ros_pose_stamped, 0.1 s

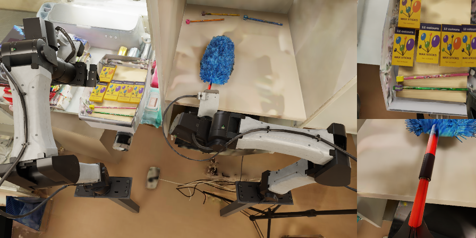R 210 -51 245, 86 -1 -51, -1 -100 1, 2. L 274 348 307, 50 -2 -87, -2 -100 1, 98. Camera -161 29 825, 50 0 -87, 3 -100 2
right_pose: {position: {x: 0.2103, y: -0.0512, z: 0.2452}, orientation: {x: 0.869, y: -0.004, z: 0.495, w: 0.006}}
right_gripper: {position: 0.0019}
left_pose: {position: {x: 0.2736, y: 0.3479, z: 0.3069}, orientation: {x: 0.966, y: -0.005, z: 0.258, w: 0.009}}
left_gripper: {position: 0.0982}

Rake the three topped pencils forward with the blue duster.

right_pose: {position: {x: 0.2112, y: -0.0502, z: 0.2543}, orientation: {x: 0.867, y: -0.002, z: 0.497, w: 0.013}}
right_gripper: {position: 0.0000}
